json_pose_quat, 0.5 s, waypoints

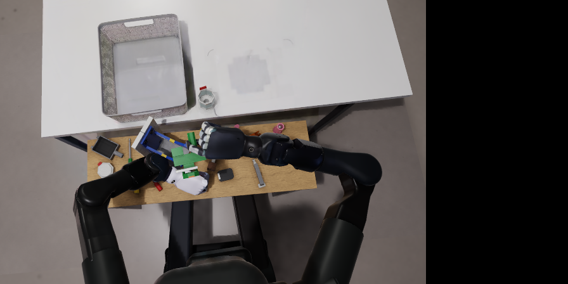R 387 7 310, 12 78 -61, -20 62 76, 17, tips -54 92 159, -59 132 171, -48 91 112, -66 101 104, -85 106 97. L 334 -2 -62, 33 -56 -76, -88 -48 -3, 26, tips -5 95 163, -6 148 169, 13 109 112, 26 107 111, 47 108 113. Camera 208 -24 1061, 22 -3 -97, -16 -99 -1
{"right": {"position": [0.387, 0.007, 0.310], "rotation": [0.097, -0.067, 0.895, 0.430], "gripper": 0.017, "thumb": [-0.054, 0.092, 0.159], "index": [-0.059, 0.132, 0.171], "middle": [-0.048, 0.091, 0.112], "ring": [-0.066, 0.101, 0.104], "little": [-0.085, 0.106, 0.097]}, "left": {"position": [0.334, -0.002, -0.062], "rotation": [0.165, 0.806, -0.481, 0.303], "gripper": 0.026, "thumb": [-0.005, 0.095, 0.163], "index": [-0.006, 0.148, 0.169], "middle": [0.013, 0.109, 0.112], "ring": [0.026, 0.107, 0.111], "little": [0.047, 0.108, 0.113]}}

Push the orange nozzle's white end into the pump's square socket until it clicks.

{"right": {"rotation": [0.096, -0.067, 0.894, 0.433], "gripper": 0.000, "index": [-0.059, 0.131, 0.170]}, "left": {"position": [0.296, -0.026, 0.013], "rotation": [0.229, 0.822, -0.427, 0.300], "gripper": 0.000, "index": [-0.006, 0.147, 0.169]}}
